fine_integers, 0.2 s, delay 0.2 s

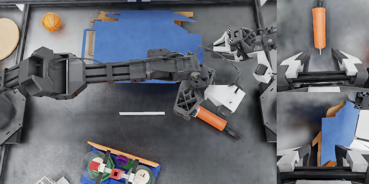R 175 -216 84, 3 83 -56, -3 56 83, 48. L 13 -163 60, -16 -22 -96, -83 56 1, 51. Camera -173 -7 781, 30 2 -95, 0 -100 -2
17495,-21629,8395,-170,27348,14550,4778,1285,-16339,5979,13632,-25446,1730,5103

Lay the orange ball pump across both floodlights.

17067,-21588,7588,346,27633,14775,4750,1045,-16748,7101,13637,-25272,1931,5168
